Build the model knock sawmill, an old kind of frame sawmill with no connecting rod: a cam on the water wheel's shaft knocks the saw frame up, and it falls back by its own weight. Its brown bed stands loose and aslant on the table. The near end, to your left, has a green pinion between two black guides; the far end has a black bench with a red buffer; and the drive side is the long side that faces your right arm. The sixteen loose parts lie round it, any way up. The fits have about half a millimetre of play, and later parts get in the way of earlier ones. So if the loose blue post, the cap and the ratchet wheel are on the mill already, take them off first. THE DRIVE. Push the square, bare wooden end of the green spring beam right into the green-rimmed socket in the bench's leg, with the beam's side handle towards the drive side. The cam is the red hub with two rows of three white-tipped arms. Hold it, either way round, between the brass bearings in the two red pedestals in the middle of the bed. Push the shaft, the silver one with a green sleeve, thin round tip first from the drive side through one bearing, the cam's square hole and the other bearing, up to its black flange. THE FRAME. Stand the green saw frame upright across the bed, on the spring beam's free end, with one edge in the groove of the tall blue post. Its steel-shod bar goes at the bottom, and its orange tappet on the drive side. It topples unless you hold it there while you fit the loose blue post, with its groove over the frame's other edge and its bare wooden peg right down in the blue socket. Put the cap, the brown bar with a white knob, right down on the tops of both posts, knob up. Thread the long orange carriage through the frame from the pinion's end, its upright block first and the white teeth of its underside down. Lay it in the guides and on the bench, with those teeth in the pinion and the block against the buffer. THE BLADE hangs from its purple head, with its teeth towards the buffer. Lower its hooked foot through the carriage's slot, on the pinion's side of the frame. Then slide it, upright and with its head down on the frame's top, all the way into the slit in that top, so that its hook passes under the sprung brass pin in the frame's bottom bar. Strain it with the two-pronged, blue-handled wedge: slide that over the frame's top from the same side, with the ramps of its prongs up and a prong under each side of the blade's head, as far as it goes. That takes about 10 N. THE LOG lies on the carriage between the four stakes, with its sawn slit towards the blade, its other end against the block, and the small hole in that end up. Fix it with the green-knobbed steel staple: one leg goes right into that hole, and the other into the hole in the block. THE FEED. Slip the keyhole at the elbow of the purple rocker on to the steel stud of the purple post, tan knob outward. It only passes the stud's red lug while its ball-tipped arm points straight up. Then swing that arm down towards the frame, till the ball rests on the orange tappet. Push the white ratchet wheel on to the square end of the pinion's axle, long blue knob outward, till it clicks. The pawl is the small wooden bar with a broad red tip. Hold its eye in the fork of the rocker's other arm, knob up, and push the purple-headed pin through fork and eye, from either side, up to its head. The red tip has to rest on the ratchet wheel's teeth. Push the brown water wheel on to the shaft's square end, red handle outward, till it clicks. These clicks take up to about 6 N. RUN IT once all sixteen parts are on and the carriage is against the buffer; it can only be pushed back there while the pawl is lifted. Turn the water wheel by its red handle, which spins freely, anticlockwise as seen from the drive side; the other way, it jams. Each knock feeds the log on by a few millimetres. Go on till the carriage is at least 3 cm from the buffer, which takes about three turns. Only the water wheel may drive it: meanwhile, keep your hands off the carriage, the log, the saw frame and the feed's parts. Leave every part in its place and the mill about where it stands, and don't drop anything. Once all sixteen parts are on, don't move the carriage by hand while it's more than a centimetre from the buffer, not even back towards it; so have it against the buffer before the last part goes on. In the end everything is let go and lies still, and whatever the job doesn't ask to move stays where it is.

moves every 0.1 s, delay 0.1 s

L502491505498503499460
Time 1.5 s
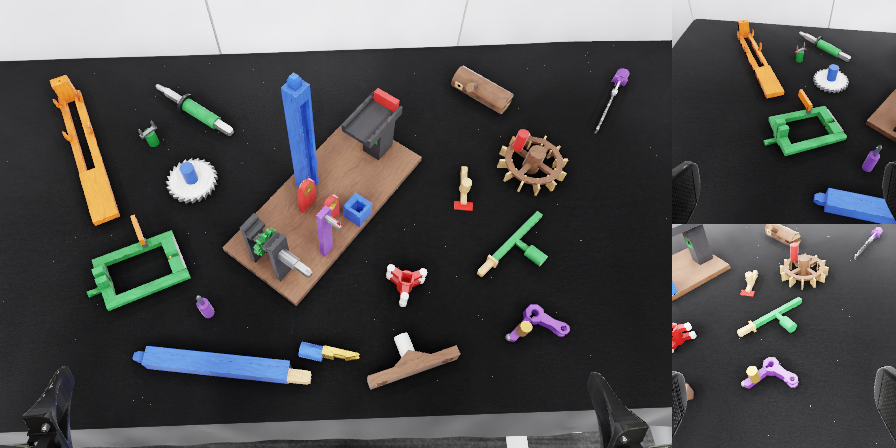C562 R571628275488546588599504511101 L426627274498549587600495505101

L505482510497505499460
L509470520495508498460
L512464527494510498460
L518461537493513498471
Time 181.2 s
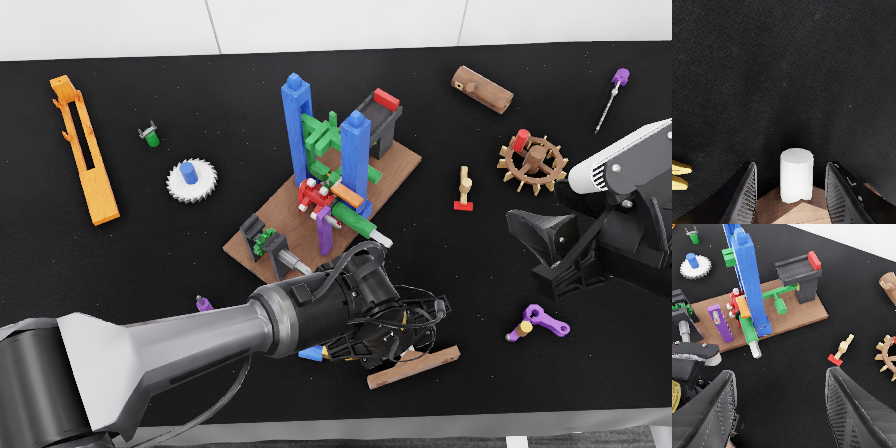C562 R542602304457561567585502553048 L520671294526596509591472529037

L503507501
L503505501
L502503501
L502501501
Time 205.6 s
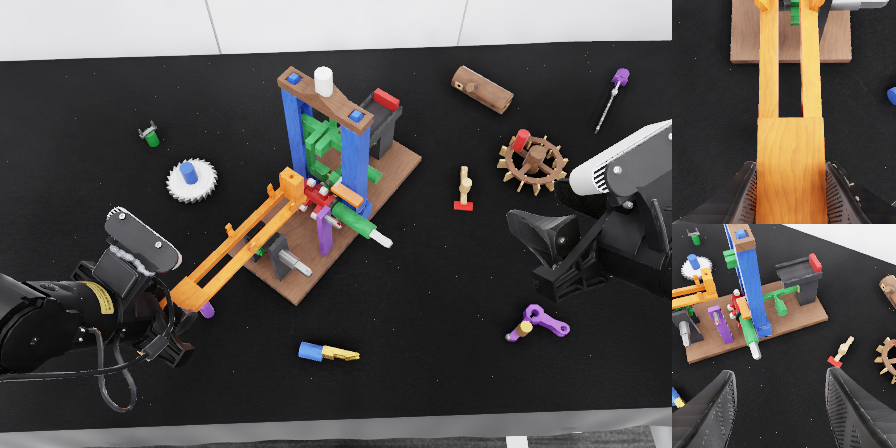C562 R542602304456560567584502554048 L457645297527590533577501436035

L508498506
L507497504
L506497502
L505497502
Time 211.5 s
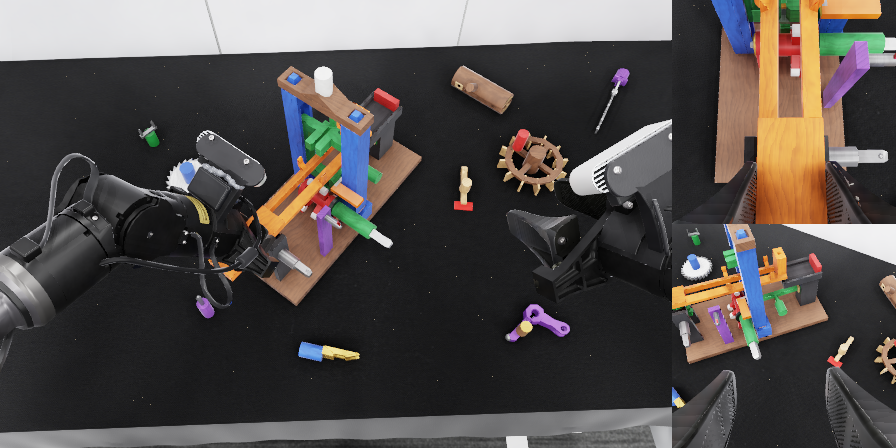C562 R542602304456560567584502554048 L477646321533587536576497436035

L503498507
L504498507
L504498508
L503498507
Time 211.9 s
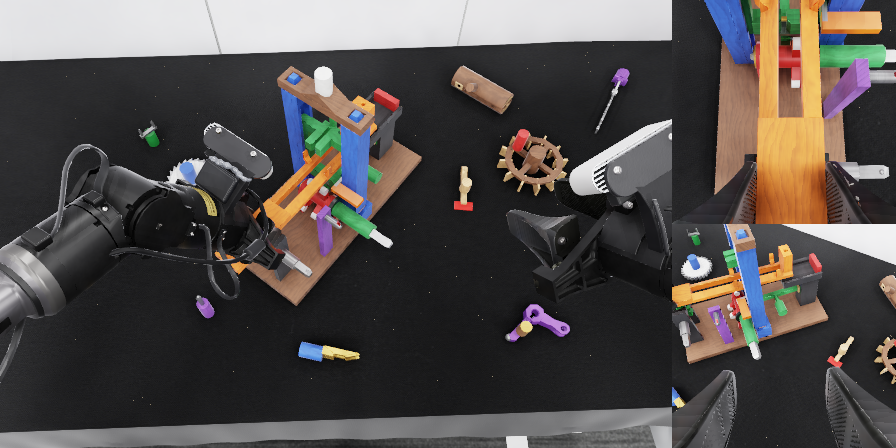C562 R542602304456560567584502554048 L478646322533587536576497436035

L503498507
L503499507
L502499505
L502499505
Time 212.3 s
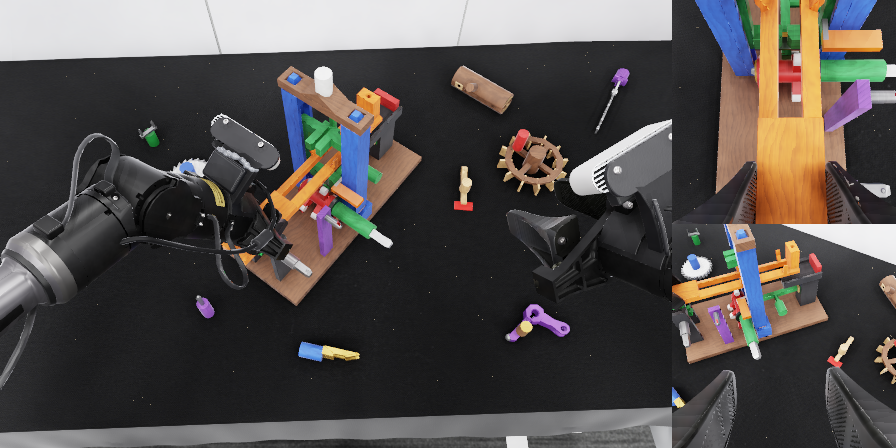C562 R542602304456560567584502554048 L480645325534587537576497436035

L503499506
L502499506
L503499505
L503500505
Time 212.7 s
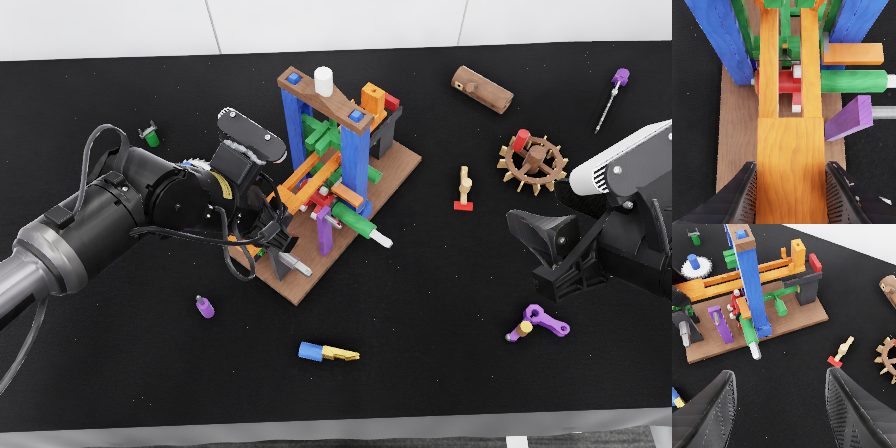C562 R542602304456560567584502554048 L482645327534587537576497436035

L502500505
L502500506
L502501506501500500490
L502501505
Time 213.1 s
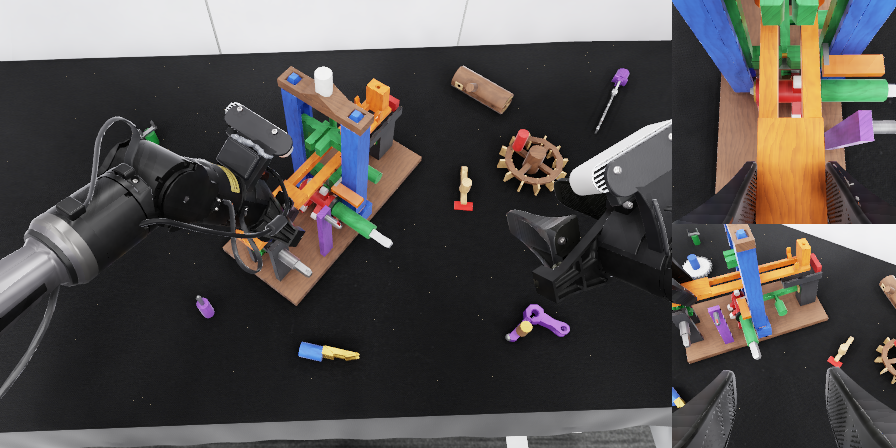C562 R542602304456560567584502554048 L483645329534587536576497436035

L502501506
L504501508
L504500508
L502499506
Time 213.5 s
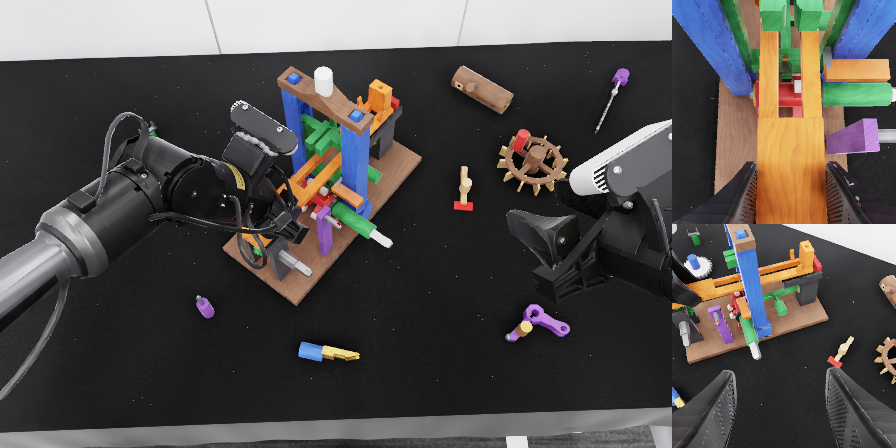C562 R542602304456560567584502554048 L484647330533587536576497436035

L501498504
L500497503
L500497503
L500497503
L500498502
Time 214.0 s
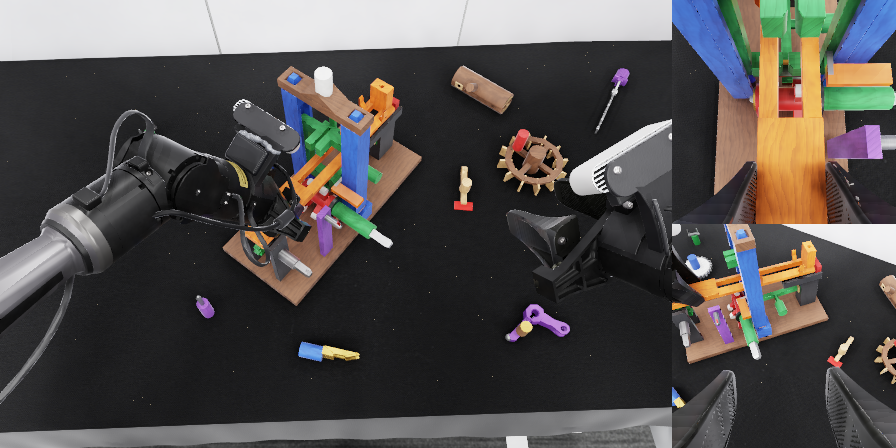C562 R542602304456560567584502554048 L484647331533587536576497436035

L499498501
hold
hold
hold
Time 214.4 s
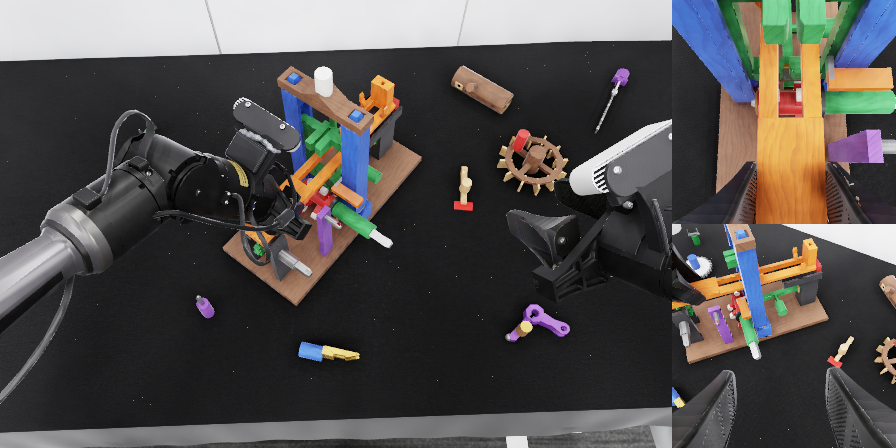C562 R542602304456560567584502554048 L484646331533587537576498436035

L500501500
L500503500
L500504500
L499506499
L499508499
L499509499
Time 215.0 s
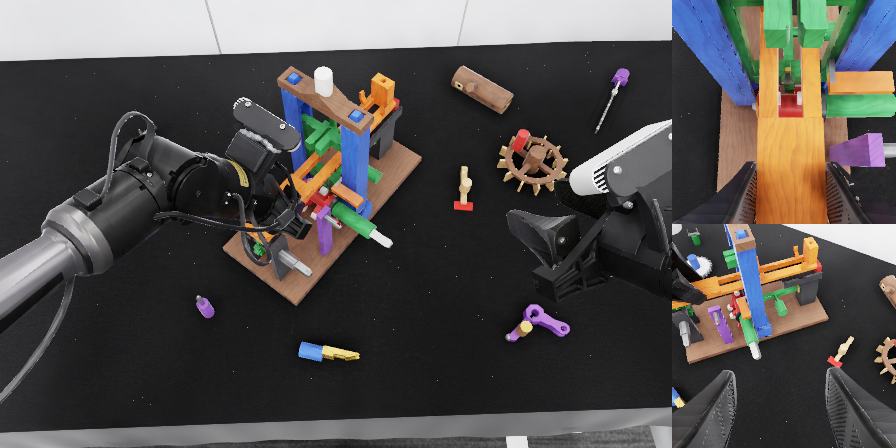C562 R542602304456560567584502554048 L485647331534586538576498436035

L499509499
L499509499
L499510499
L499511499498500502490
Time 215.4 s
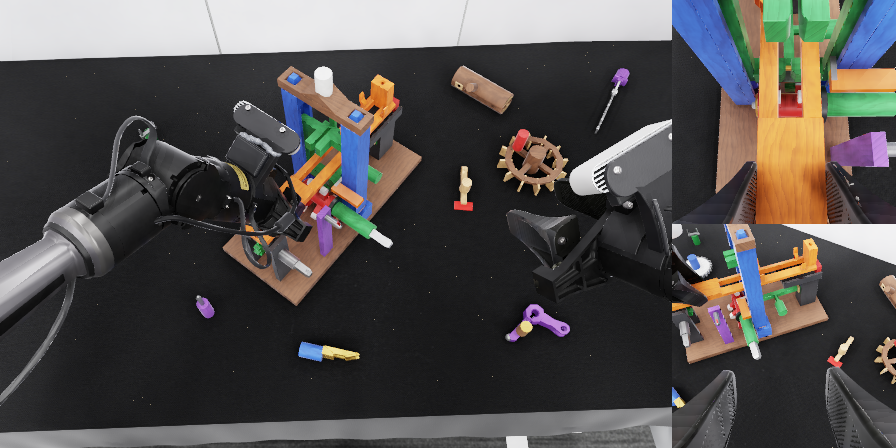C562 R542602304456560567584502554048 L485648331534586538577498436035

L499511499
L499510499
L498509499
L498507499
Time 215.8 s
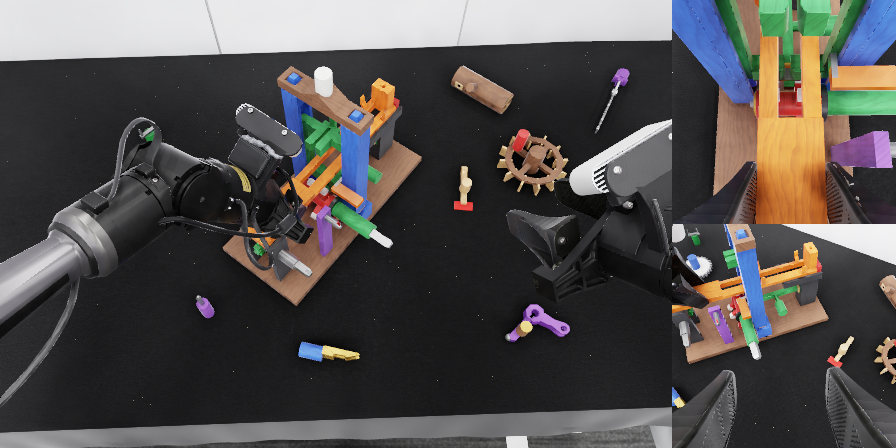C562 R542602304456560567584502554048 L485649331534586538576498436035

L498507499
L498507499
L498507499
L498507499
L498507499
L498506499
L499502499
L499498499
L499495500
L499492500
L499491500500500500490
L499490500
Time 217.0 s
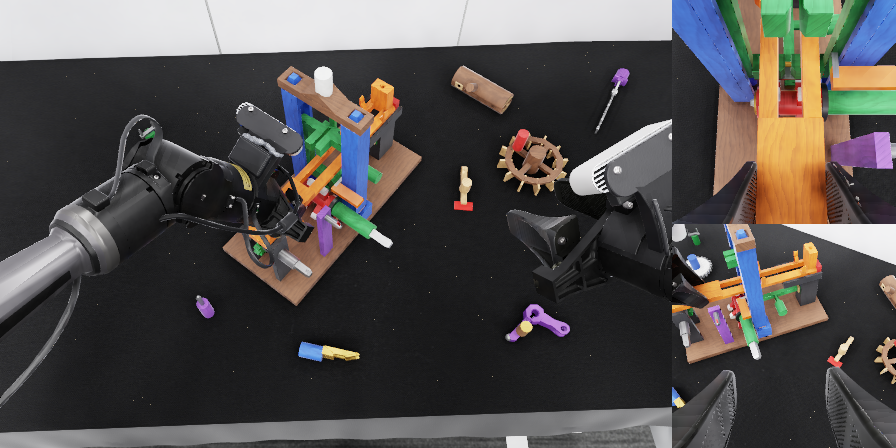C562 R542602304456560567584502554048 L485649331533587537577498436035

L499491500
L500492500
L500492500
L499492500
L499492500
L500492500
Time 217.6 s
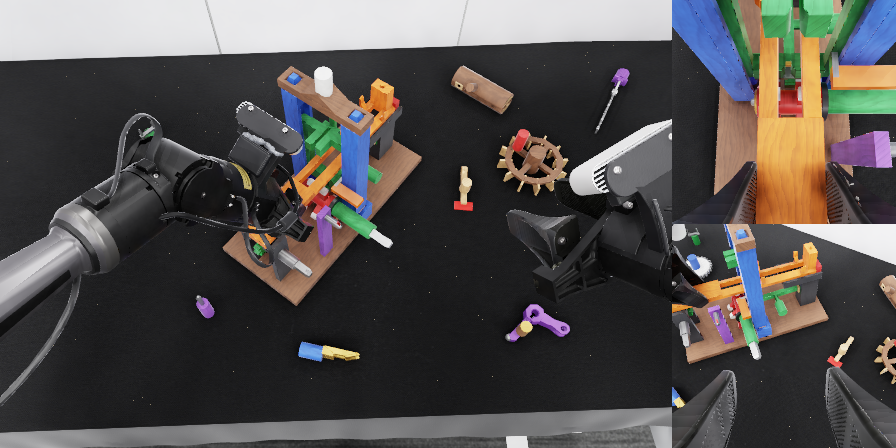C562 R542602304456560567584502554048 L485648331533587537577498436035

L500493500
L500495500
L500498500
hold
